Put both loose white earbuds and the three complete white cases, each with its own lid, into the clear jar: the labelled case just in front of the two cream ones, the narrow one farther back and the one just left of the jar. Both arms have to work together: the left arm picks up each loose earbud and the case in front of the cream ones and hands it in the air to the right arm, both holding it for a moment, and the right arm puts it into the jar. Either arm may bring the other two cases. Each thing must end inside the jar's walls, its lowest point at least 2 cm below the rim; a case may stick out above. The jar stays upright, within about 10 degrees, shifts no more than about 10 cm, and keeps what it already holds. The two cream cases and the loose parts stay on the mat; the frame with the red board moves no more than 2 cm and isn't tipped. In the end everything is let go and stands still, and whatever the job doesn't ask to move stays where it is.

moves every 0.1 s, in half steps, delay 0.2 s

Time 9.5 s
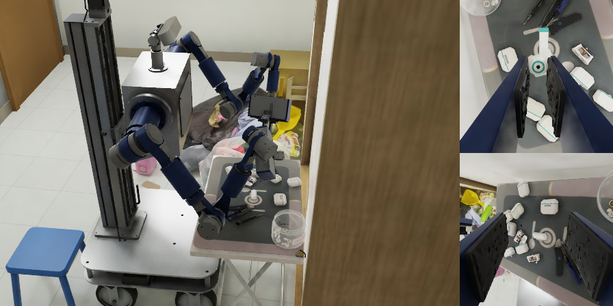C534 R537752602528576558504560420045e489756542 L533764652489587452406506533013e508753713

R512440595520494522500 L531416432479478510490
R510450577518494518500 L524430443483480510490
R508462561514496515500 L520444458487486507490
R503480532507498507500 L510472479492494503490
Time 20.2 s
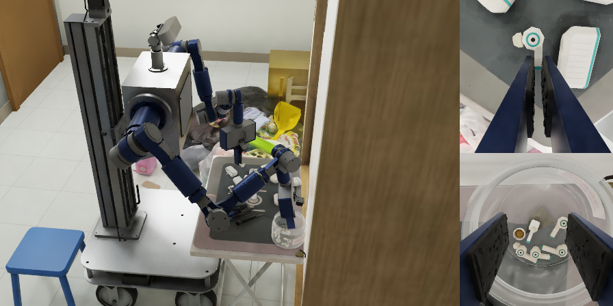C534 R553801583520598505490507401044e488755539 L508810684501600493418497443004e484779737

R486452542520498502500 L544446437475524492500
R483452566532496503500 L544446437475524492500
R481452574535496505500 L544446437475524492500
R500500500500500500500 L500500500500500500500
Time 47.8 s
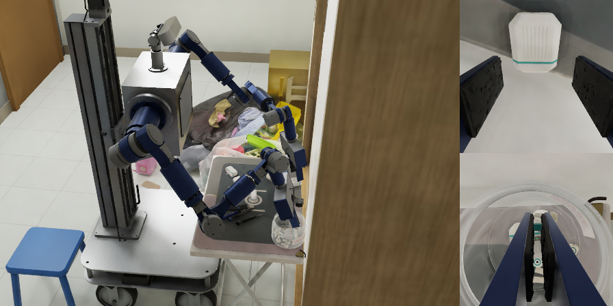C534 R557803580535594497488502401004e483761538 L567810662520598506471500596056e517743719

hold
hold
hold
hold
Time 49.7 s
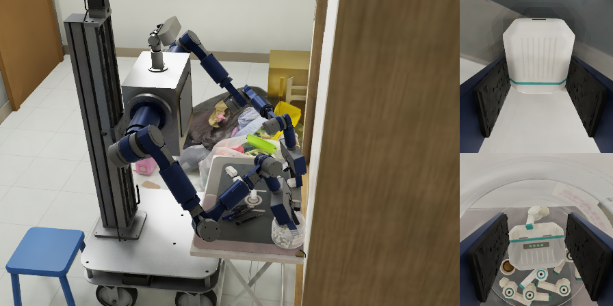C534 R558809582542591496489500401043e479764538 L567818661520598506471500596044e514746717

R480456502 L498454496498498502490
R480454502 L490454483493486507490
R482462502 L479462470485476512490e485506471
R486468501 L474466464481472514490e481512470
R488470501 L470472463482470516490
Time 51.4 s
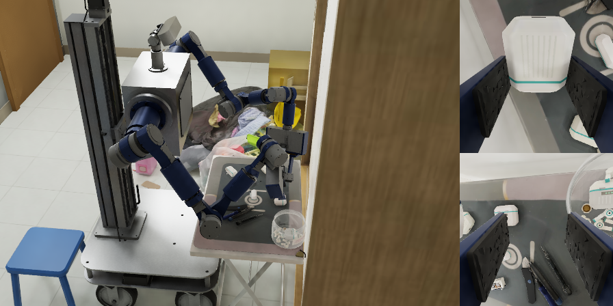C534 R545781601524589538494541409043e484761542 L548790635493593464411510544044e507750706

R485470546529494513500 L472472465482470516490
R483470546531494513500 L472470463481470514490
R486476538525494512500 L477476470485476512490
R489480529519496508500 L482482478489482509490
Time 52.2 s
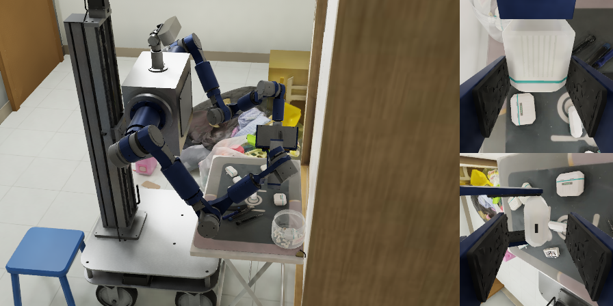C534 R539772616508573568492568427043e484763549 L540780624494582443401500511044e496757700

hold
L499484488
L496470476
L497466472
L497466470
L497468472
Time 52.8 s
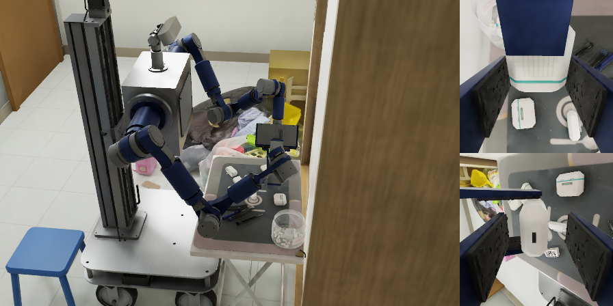C534 R539772616508573568492568427043e484763549 L539776620494582443401500511044e497754698

L497470474
L498484484
L500494496
hold
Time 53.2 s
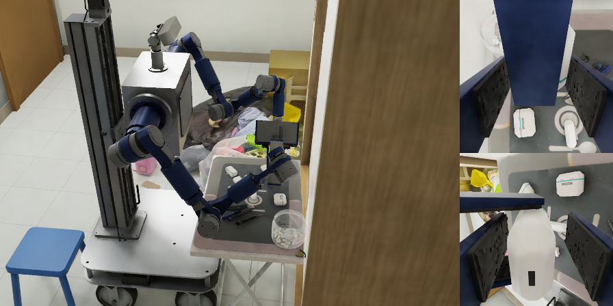C534 R539772616508573568492568427043e484763549 L538770615494582443401500511044e498749694

hold
R500500500500500500460
R500500500500500500460
R500502500498500500481
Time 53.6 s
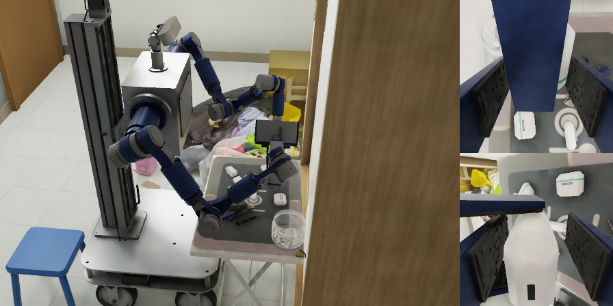C534 R539772617508573568493568427032e484763549 L538769614494582443401500511044e498749693

R498500500500500500481
R500500500500500500481
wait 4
L500500500500500500520
L500500500500500500520
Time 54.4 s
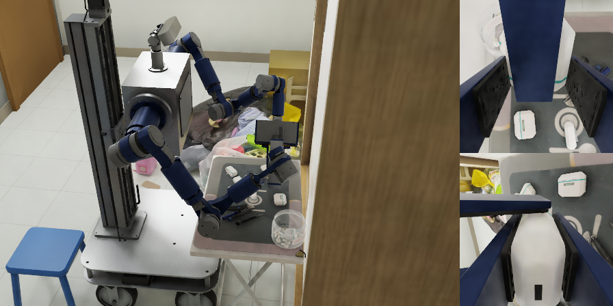C534 R539772617508573568493569428020e484763549 L538770614494582443401500511044e498749693

L500500500500500500514
hold
hold
hold
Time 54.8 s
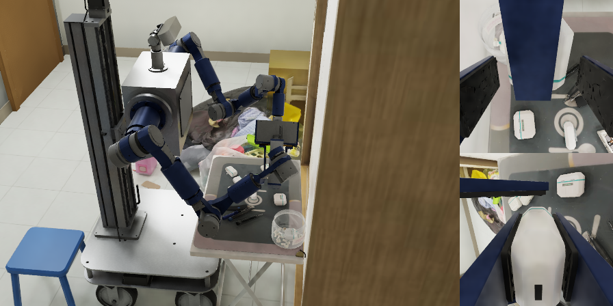C534 R540772617508573568493568427020e484763549 L538770614494582443401500511062e499748693

L501480514
L503460528
L504440544
L504426558
L499428570
L496436579
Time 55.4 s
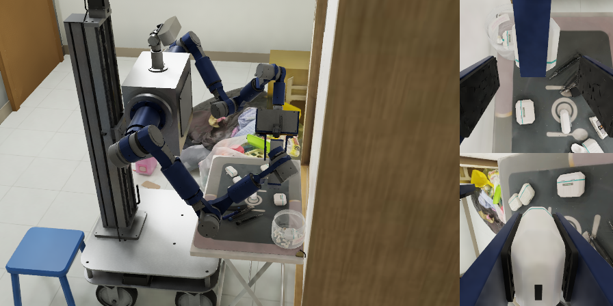C534 R539772617508573568493568427020e484763549 L539760622494582443401500511063e501745694

L494438583
L492438583
L495448567
L495460551
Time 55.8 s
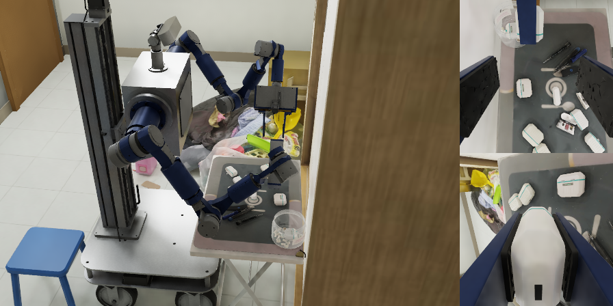C534 R539772617508573568493568427020e484763549 L538746640494582443401500511063e506741696

L497480526
L500496504
hold
hold
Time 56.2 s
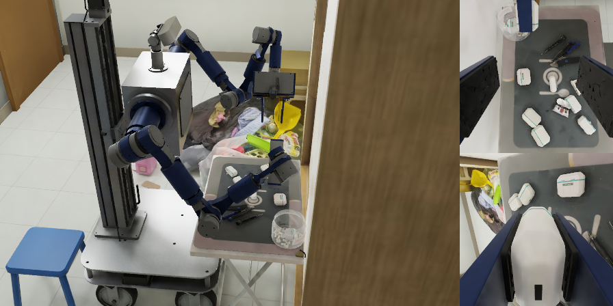C534 R539772617508573568493568427020e484763549 L537739648494582443401501511063e508737698

hold
R498504500498498500490e502498500
R496512504490492499490e508490501
R495524509479486496490e516480502
R493536507471480493490e522474500
R492546499463474490490e528466499
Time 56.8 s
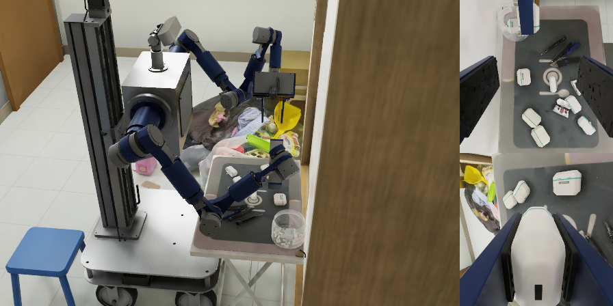C534 R539773617506575565494566425020e485762549 L537739648494582443401501511063e508737698

R497554486455472489490e530458501
R503556470448472487490e532452501
R511552451444470486490e532448499
R521544432442472486490e532446499
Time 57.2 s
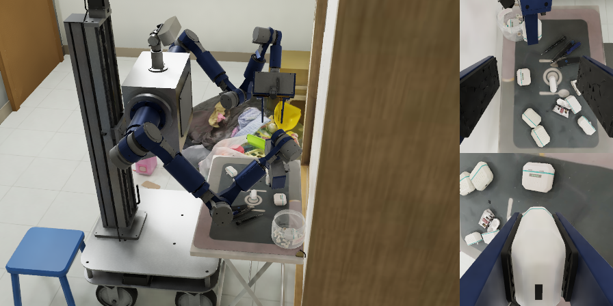C534 R537785616501593538517537409020e492754549 L537739648494582443401501511063e508737698

R530532419442476484490e528448499
R535520412444478484490e524450498
R539506412448482485490e522452498
R538496420457486488490e516460498
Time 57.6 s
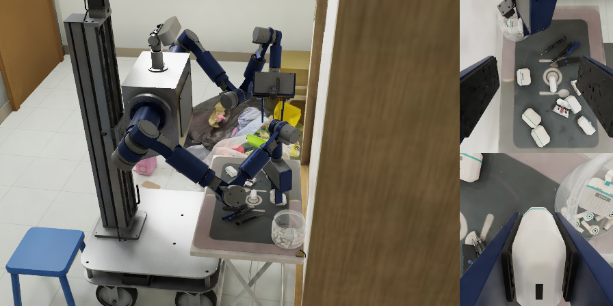C534 R542794600508600496538493408020e498743549 L537739648494582443401501511063e508737698

R530492439467490491490e512470499
R518492464481496494490e506482499
R507496487494498497490e502494500
hold
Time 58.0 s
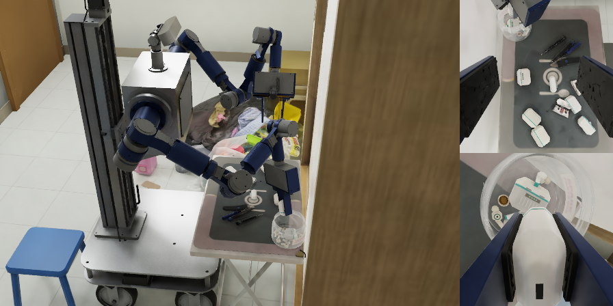C534 R549794585518593469545464418020e501735549 L537739648494582443401501511063e508737698

hold
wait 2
R509530491e496510496
R523588472e486528483
R521600466e484532482
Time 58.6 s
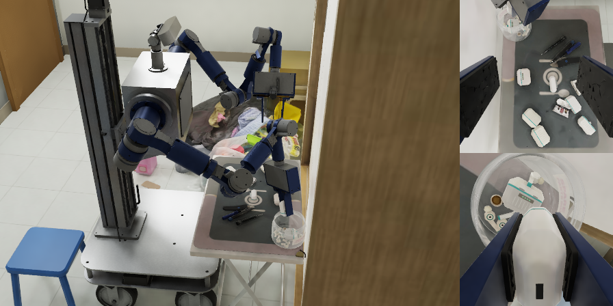C534 R549793584518593468545463419020e501735549 L537739648494582443401501511063e508737698

R506548481e491516491
R499508494
hold
hold
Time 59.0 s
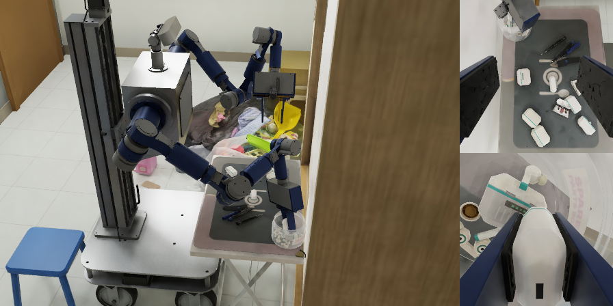C534 R552809579518593467545462419020e499740546 L537739648494582443401501511063e508737698

hold
R502500500500500500525
R502500500500500500525
R500500500500500500515
hold
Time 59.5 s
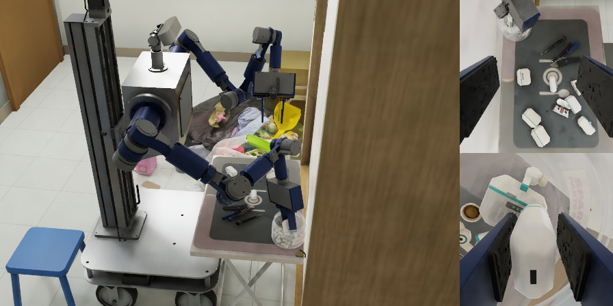C534 R552809579518593467545462419029e499740546 L537739648494582443401501511063e508737698

hold
hold
R495474509
R490450517
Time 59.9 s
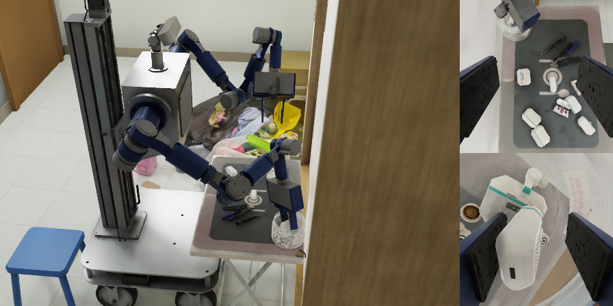C534 R553809579518593467545462419044e499739546 L537739648494582443401501511063e508737698

R487426529502498502500
R486410538
R492420561504486504500
R496438579509472505500
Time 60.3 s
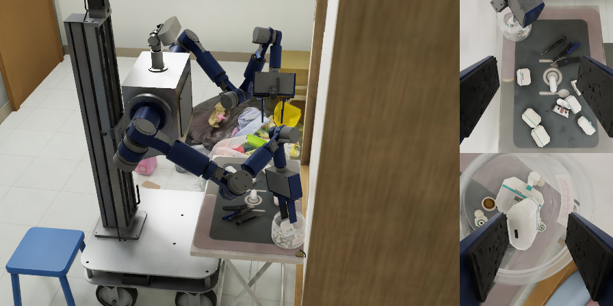C534 R551796583518593468546463419044e501735548 L537739648494582443401501511063e508737698

R497444587511468507500
R499446589511468507500
R499456572509474505500
R498466557507480505500
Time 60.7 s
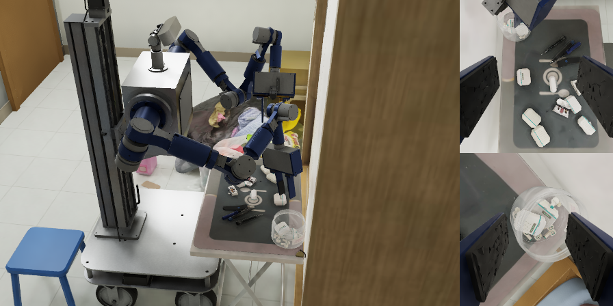C534 R550784598519595476560469427044e504728555 L537739648494582443401501511063e508737698

R499482530502490504500
R499494508
R500500500
R500500500
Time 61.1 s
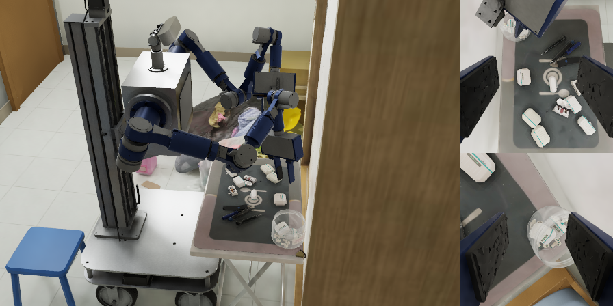C534 R549776610519597483572475435044e505722563 L537739648494582443401501511063e508737698

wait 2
R498506504502496502500e500502498
R496522517503486506500e500502500
R491544531503472512500e498500504
R488560539506462518500e498500504
R485568548510458519500e499500506
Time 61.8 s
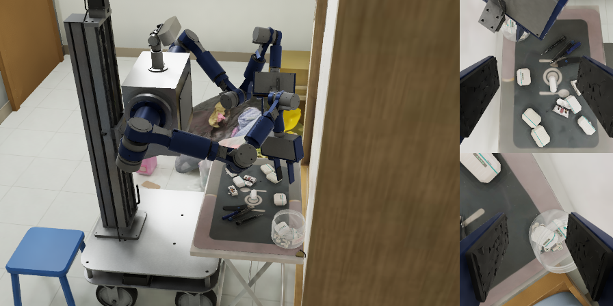C534 R549779613517598486578478441044e505722563 L537739648494582443401501511063e508737698

R485572554514456519500e499500508
R487574552516456516500e499500508
R493570547517460510500e499500506
R502562540517466506500e499500506
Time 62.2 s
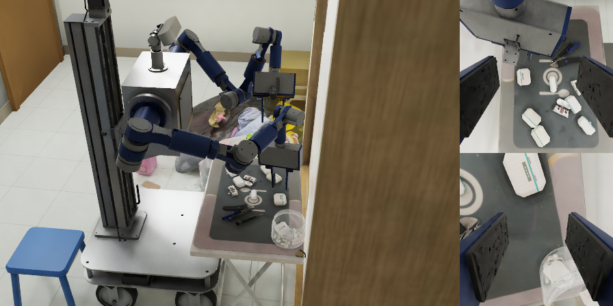C534 R546795624505600498595495470044e505722564 L537739648494582443401501511063e508737698

R509550533517472504500e499500508
R515540525514478501500e499500506
R514528517510486499500e500500502
R509516509506492499500e500500500
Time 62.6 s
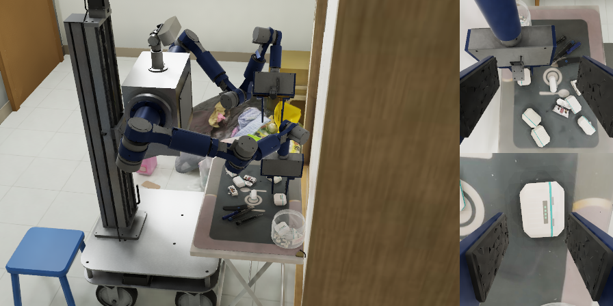C534 R546807632500599512600501495044e505723566 L537739648494582443401501511063e508737698

R504506504e500500498
hold
hold
hold
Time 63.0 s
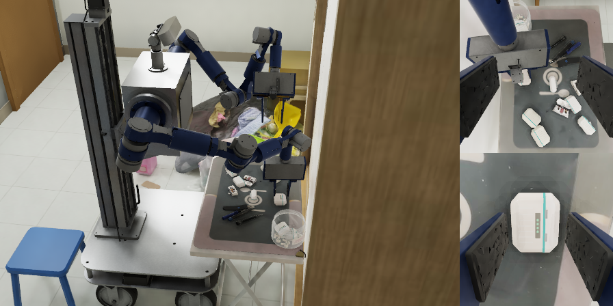C534 R548810633499599515600501501044e505723567 L537739648494582443401501511063e508737698

hold
R498504500500500500515
R498506500500500500515
R500516500
R500522500
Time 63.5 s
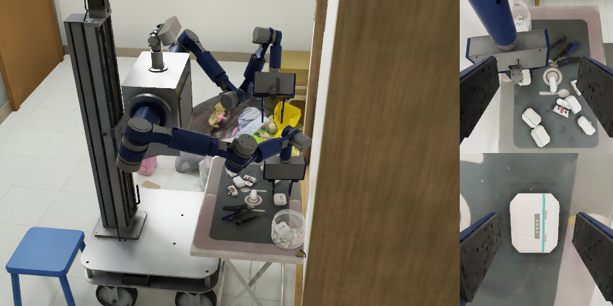C534 R548810634499599515600500501057e505723567 L537739648494582443401501511063e508737698

R498520500
R500516500
R500512500
R500510500
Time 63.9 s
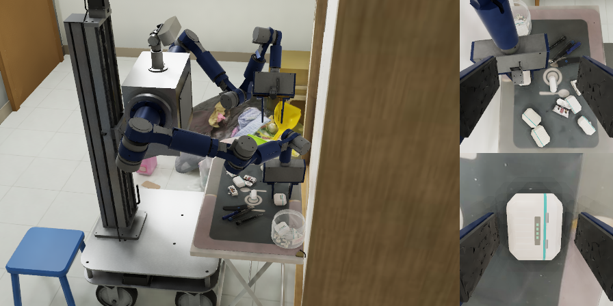C534 R548814634499599516600500501059e504724567 L537739648494582443401501511063e508737698

R498510500
R498510500
R500510500
R500508500
